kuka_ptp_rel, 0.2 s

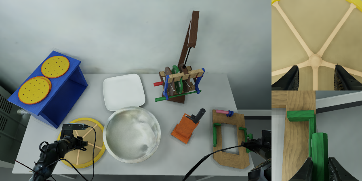R joints -65 101 -42 67 30 -111, 242 -553 47, 57 -11 -82, -19 -98 0, 15. L joints 1 66 -26 -10 28 9, 236 286 89, 43 -2 -90, -4 -100 0, 35. Camera -2 -11 944, 51 2 -86, 0 -100 -2

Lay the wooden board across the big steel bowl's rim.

R: PTP_REL {A1 -0.14, A2 -0.25, A3 -0.45, A4 -1.55, A5 0.61, A6 1.73}
R: GRIP(0.0)
L: PTP_REL {A1 -0.41, A2 0.22, A3 0.04, A4 0.53, A5 0.03, A6 -0.63}
L: GRIP(35.6)
